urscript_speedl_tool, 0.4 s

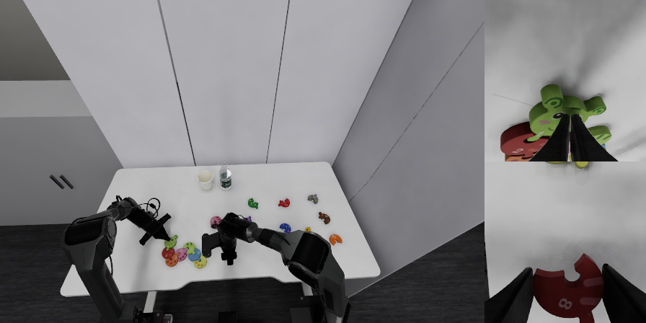R -50 820 305, -9 100 0, -15 -2 99, 51. L -303 854 369, 52 84 -16, 66 -27 71, 0. Camera 880, 1 72 69, 100 -1 0

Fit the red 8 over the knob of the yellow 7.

speedl(in_tool([0.121, 0.023, 0.008, 0.02, 0.07, -0.44]), a=5) # right
rq_move(152) # right
speedl(in_tool([0.000, 0.000, 0.000, 0.00, 0.00, 0.00]), a=5) # left
rq_move(255) # left
